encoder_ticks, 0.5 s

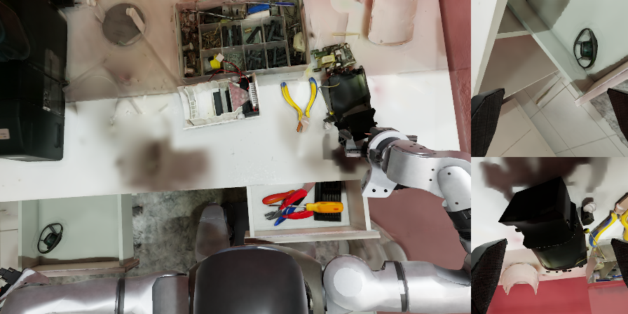R joints -89 -108 69 -20 -20 -53 52, 244 -223 87, 41 4 -91, 9 99 8, 81. L joints 6 115 -127 35 -54 -79 36, 20 487 48, 51 37 -78, -61 -49 -63, 81. Camera 151 -6 703, 11 5 -99, -6 -100 -5
1039,824,2834,1823,1820,1445,2636,81,2112,3362,598,2447,1439,1146,2454,81

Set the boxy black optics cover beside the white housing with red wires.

1017,846,2804,1892,1637,1301,2460,82,2112,3362,598,2447,1439,1146,2454,82
